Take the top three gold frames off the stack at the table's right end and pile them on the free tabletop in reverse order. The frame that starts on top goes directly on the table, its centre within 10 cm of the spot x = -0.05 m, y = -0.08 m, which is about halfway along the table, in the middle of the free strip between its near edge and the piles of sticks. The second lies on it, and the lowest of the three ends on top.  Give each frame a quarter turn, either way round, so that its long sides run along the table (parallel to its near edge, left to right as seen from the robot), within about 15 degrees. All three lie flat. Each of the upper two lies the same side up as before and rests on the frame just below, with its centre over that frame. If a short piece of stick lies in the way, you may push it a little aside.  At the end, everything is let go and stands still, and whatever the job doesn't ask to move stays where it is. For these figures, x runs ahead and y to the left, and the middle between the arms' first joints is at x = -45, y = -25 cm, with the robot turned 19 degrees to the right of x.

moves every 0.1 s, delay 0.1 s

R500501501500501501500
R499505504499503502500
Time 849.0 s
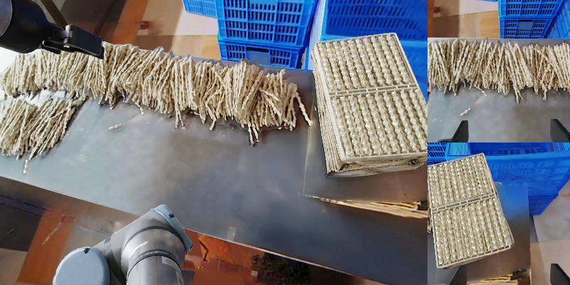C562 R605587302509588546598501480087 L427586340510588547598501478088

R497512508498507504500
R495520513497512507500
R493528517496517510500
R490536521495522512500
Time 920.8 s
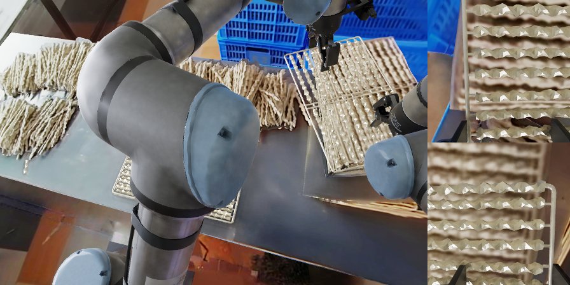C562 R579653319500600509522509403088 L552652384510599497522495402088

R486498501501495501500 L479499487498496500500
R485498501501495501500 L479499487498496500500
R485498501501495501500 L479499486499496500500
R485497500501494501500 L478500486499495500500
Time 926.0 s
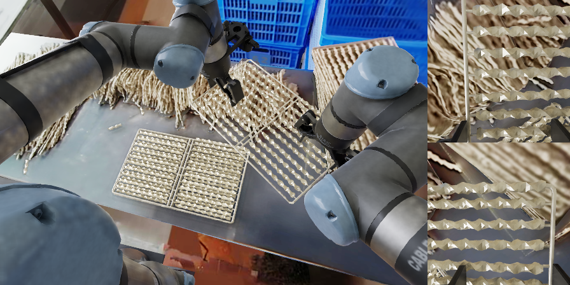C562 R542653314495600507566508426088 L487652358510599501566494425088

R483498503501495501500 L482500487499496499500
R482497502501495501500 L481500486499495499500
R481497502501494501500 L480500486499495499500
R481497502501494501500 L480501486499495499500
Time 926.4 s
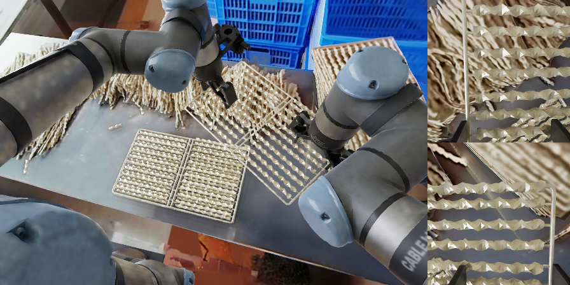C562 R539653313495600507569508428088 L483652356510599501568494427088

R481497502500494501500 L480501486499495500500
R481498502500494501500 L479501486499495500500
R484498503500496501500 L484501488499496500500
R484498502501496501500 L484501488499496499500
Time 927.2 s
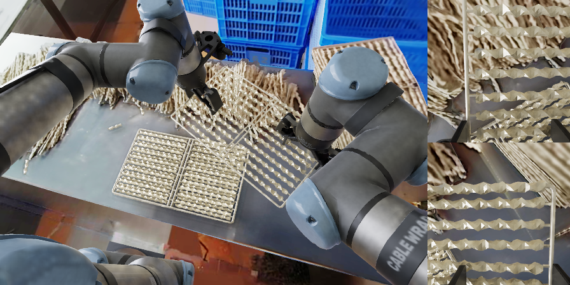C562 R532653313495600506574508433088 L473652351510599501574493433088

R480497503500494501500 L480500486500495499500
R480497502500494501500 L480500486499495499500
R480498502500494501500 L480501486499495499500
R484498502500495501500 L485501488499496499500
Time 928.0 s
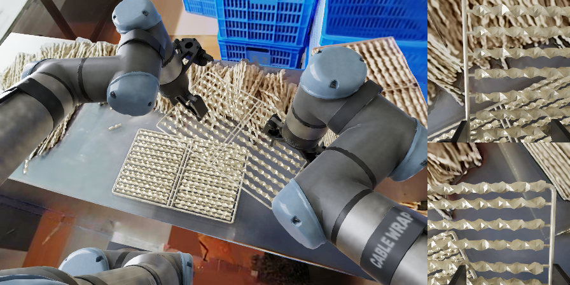C562 R526652313494600505579508440088 L463652346510599502579493439088

R480498502501495501500 L481501486500495500500
R479498502500495501500 L480501486500495500500
R479498502500494501500 L480501486499495499500
R479498502500494501500 L480501485499495499500
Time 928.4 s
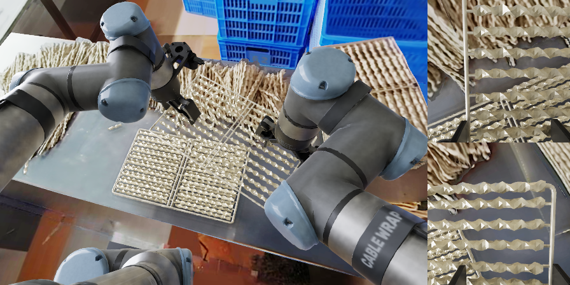C562 R521652313494600505582508443088 L458652343510599503582494443088

R482498502500495501500 L484501487499496499500
R483498502501495501500 L485501487499496499500
R482498502501495500500 L485501487499496499500
R481498502501495500500 L483501487499496499500
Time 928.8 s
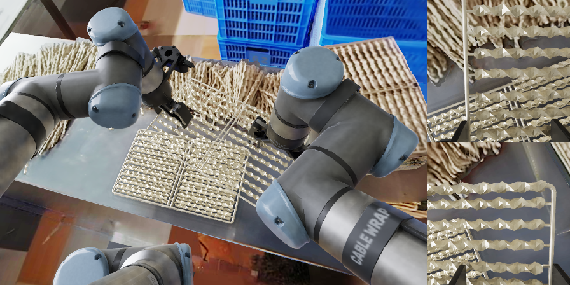C562 R518652313494600505584508446088 L453652340510599503584493446088

R480498502501495501500 L482501486499495499500
R479498502500494501500 L481501486499495499500
R479498502500494501500 L481501485500495499500
R479498502500494501500 L481501486500495499500
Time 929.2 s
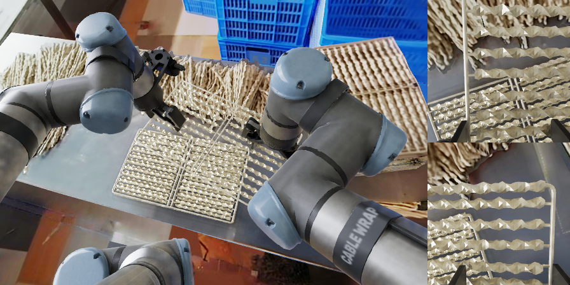C562 R515652313494600505586508450088 L449652338510599503586493449088

R478498502500494501500 L481501486500495499500
R482498501500495501500 L486501488499496499500
R482498501500495501500 L486502488499496499500
R482499501500495501500 L485502487499496499500
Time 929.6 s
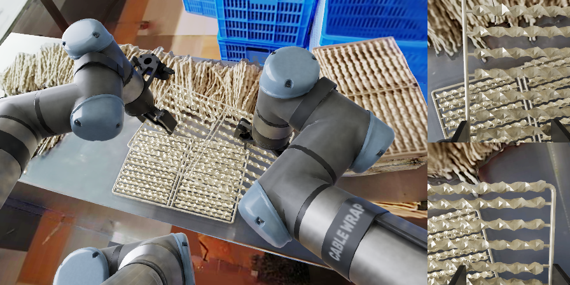C562 R510652313493600504588508454088 L443652335510599503588493453088

R480499502500495501500 L484503486499496499500
R479500502500495501500 L482503486500495499500
R478500502501495501500 L482503486500495499500
R478500502501494501500 L481503486500495499500
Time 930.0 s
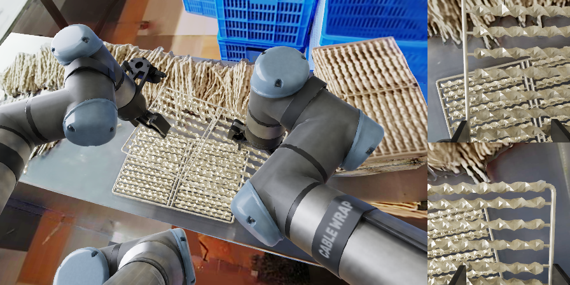C562 R507652313493600503590508457088 L439652333510599503589493456088

R477500502501494501500 L481503486500495499500
R478500502501494501500 L481503485499495499500
R482500502500495501500 L486503488499496499500
R482502502500495501500 L487506488499496499500
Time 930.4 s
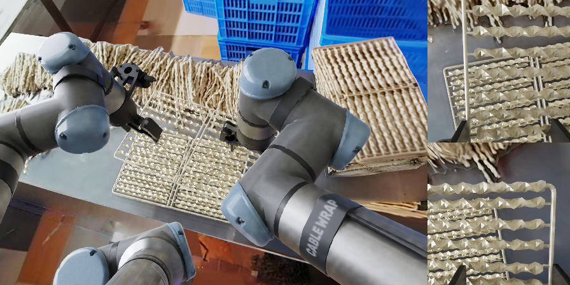C562 R503653313493600503592508461088 L434653330509599504591493460088

R482505501500496501500 L487508488499496499500
R481507501500495501500 L486511488500496499500
R480509501500495501500 L485512487500495499500
R479510501500495501500 L484513488500495499500
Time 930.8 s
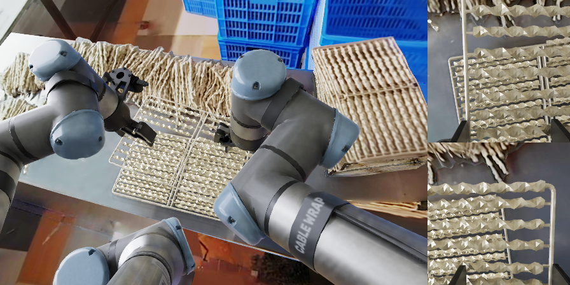C562 R500654313493600503593508464088 L431654327509599504593493463088

R479511502500495501500 L484514488500495499500
R479511502500495501500 L484514488500495499500
R479511502501495501500 L484514488500495499500
R483508501501496501500 L489511490500497500500
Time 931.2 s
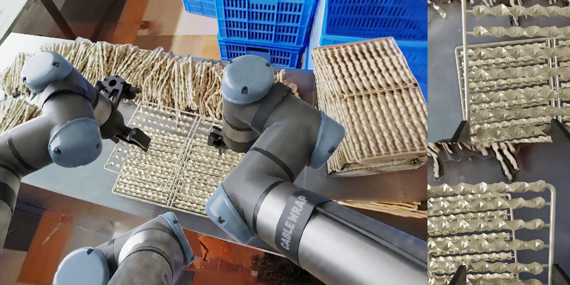C562 R495657313493600502594508468088 L426658324509599504594492467088

R485510501501496501500 L491513491499497500500
R487513501501497500500 L493516492
R487516501500497500500 L493519492499498499500
R488519501500497500500 L494522492
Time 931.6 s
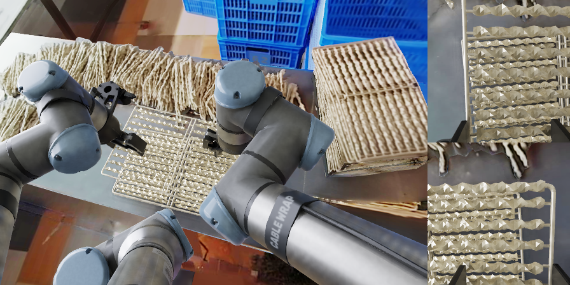C562 R493660314493600502595508470088 L423660323509600505595493470088

R488521501500497501500 L494524492500498499500
R488521501500497501500 L494524493
R488522500500497501500 L494524493500497499500
R488522500500497501500 L494524493
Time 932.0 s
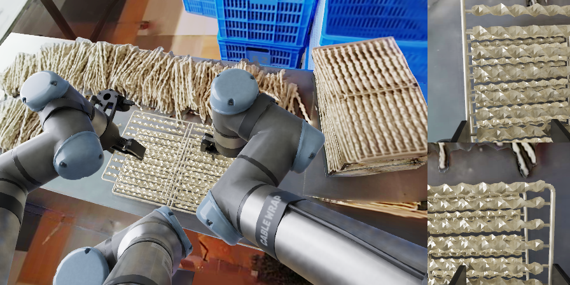C562 R491664314493600502596507472088 L421665322509600505596493471088

R490517500 L496519494
R491518500 L497520495
R493519500 L499521496
R494521500 L500523496
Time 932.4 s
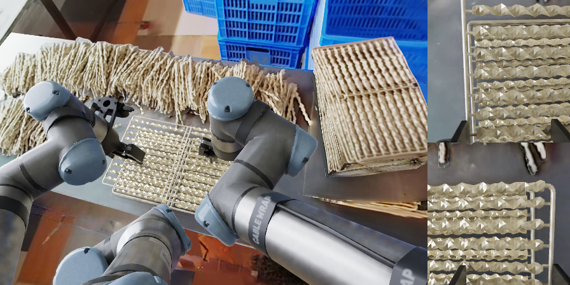C562 R489669314493600502596507474088 L419670320509599505596493473088

R494523500 L500525496
R494524499 L501526496
R494524499 L501526497500499499500
R495524499500499501500 L501526497
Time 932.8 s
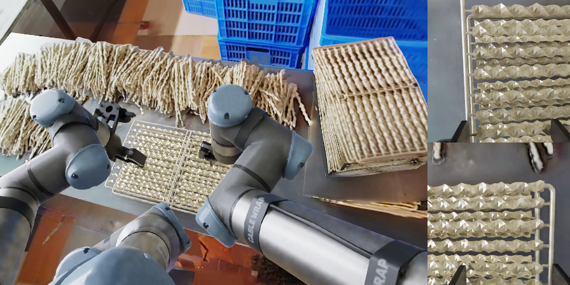C562 R488675314493600502596507474088 L418675320509599505596493473088

R495524500 L501526497
R495519500 L501521497
R496517500 L501518497
R497514500 L502516497
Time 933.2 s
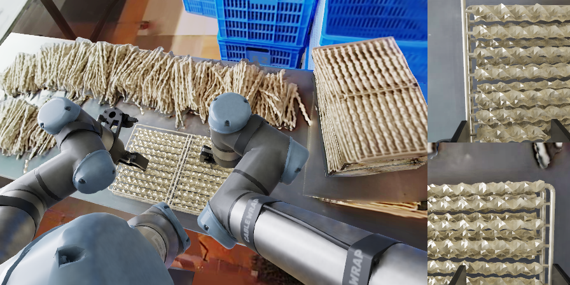C562 R488680314493600502596508475088 L418681320509599505596493474088

R497512499 L502513498
R497510499 L502511498
R499507499500499500500 L501508499
R501506499 L500505499500500500500
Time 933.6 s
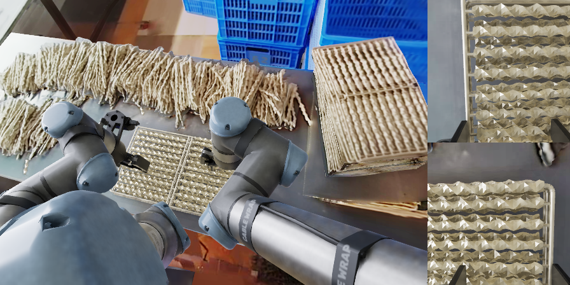C562 R488683314492600502596508475088 L418684320509599505596493474088

R505504498 L496502500
R509502497500499499500 L492500502
R509496497 L492494502
R508489498 L492487502
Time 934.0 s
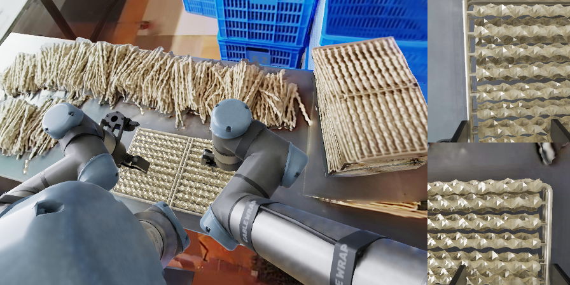C562 R488684313492600502597508475087 L417684320509599505596492474088

R506482499 L494482501
R504479499 L496478501
R502476500 L497476500
R501475500 L498475500
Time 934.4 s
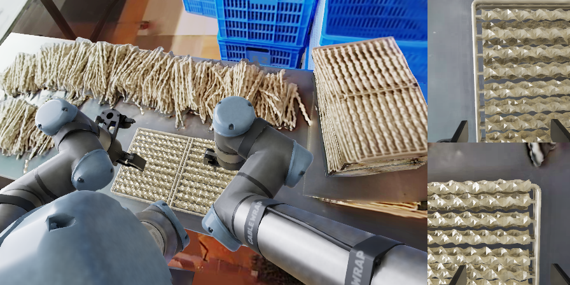C562 R490681313493600502597507476087 L416681320509599505596492474088

R501475500 L498475500
R501474500 L498475500
R501480501 L498480500
R501486501 L499486500
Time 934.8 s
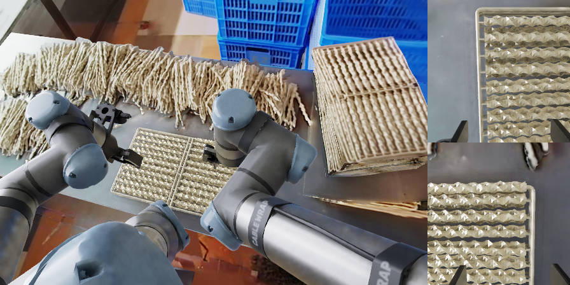C562 R491675313493600502597507476087 L415675320509599505596492474088

R500491501 L499491500
R500495501 L499495500
R500497501 L499497500
hold
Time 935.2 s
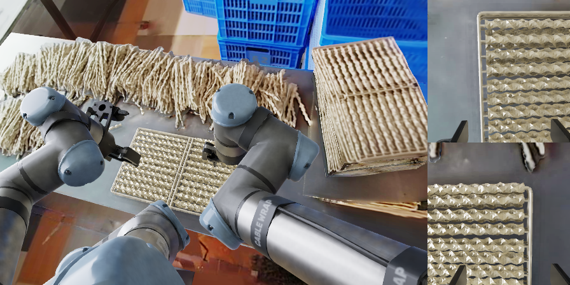C562 R491672313493600502597507476087 L415673320509599505596492474088

hold
hold
hold
hold
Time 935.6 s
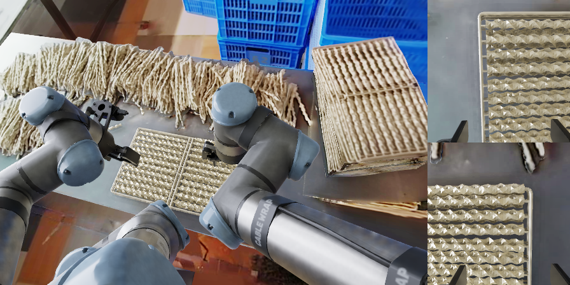C562 R491672313493600502597507476087 L415672320509599505596493474088

hold
hold
hold
hold
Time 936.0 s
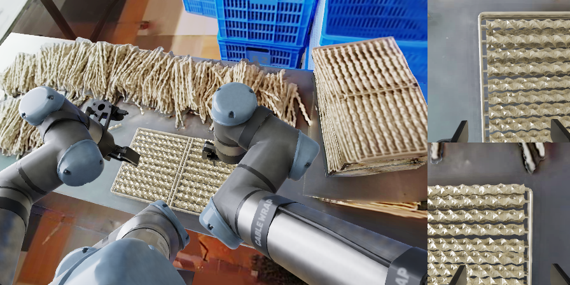C562 R491672313493600502597507476087 L415672320509599505596493474088

hold
hold
hold
hold
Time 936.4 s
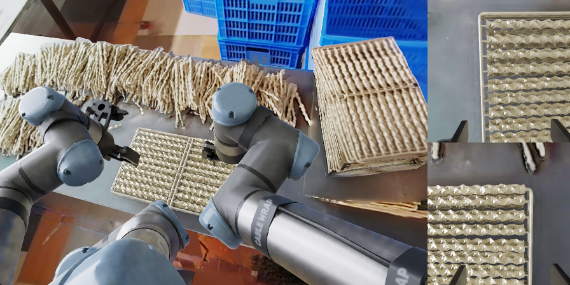C562 R491672313493600502597507476087 L415672320509599505596493474088

hold
hold
hold
hold
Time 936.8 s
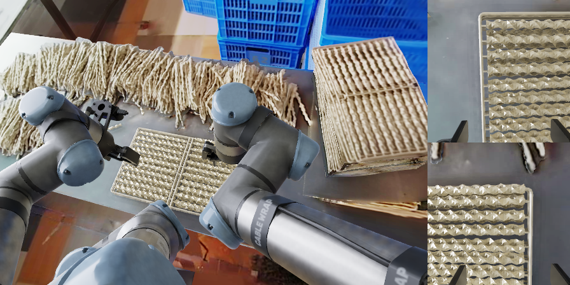C562 R491672313493600502597507476087 L415672320509599505596493474088

done
